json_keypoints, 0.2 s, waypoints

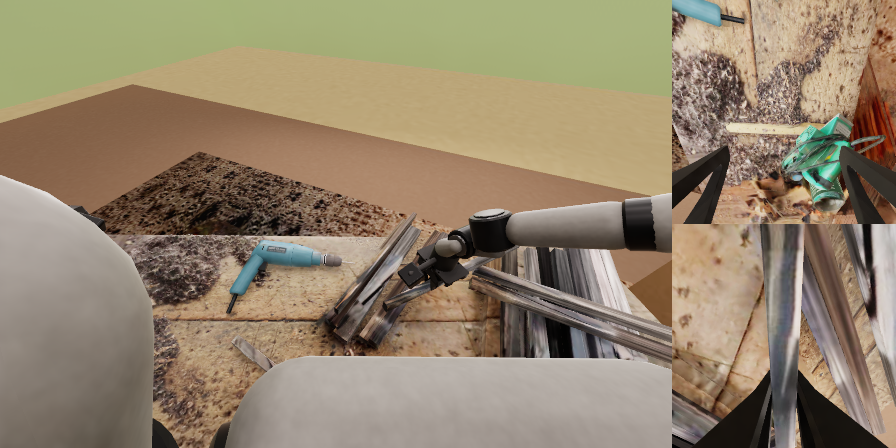R 410 -180 113, -2 0 -100, 90 44 -1, 17. L 280 469 347, 0 1 -100, -100 1 0, 89. Base. Camera 64 58 665, 71 0 -70, 1 -100 0
{"right": {"points": [412.4, -180.5, 232.7, 393.9, -188.2, 113.0, 427.0, -171.9, 112.5]}, "left": {"points": [279.9, 468.6, 467.5, 225.7, 470.0, 347.4, 334.7, 468.8, 347.6]}, "base": [0.0, 0.0, 0.000]}

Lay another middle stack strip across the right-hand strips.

{"right": {"points": [400.0, -233.8, 232.1, 388.1, -236.5, 112.3, 407.5, -231.3, 112.0]}, "left": {"points": [280.0, 468.6, 467.4, 225.4, 470.1, 347.3, 334.9, 468.7, 347.4]}}
